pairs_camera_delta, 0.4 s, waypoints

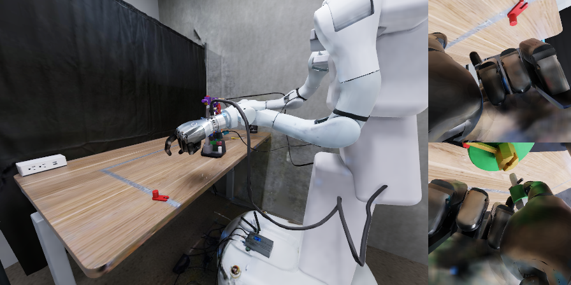R -10 -116 1049, -33 84 -43, 91 15 -39, 19, tips -20 -147 242, -20 -177 243, -5 -143 145, 21 -137 143, 37 -147 131. L -140 39 571, -49 79 38, -54 7 -84, 38, tips -45 143 232, -44 191 230, -20 155 132, 0 156 130, 15 166 116. Camera 294, 0 -97 -26

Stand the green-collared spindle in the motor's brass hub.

R: position x=+0 y=+0 z=+0 rotation rx=+0.0 ry=+0.0 rz=+0.0 grip=-19 middle middle_x=+0 middle_y=+0 middle_z=+0 ring ring_x=+0 ring_y=+0 ring_z=+0 little little_x=+0 little_y=+0 little_z=+0 | L: position x=-25 y=+66 z=-108 rotation rx=+7.9 ry=-19.4 rz=-8.5 grip=+2 thumb thumb_x=+0 thumb_y=+0 thumb_z=+0 index index_x=+0 index_y=-1 index_z=+0 ring ring_x=+0 ring_y=+0 ring_z=+0
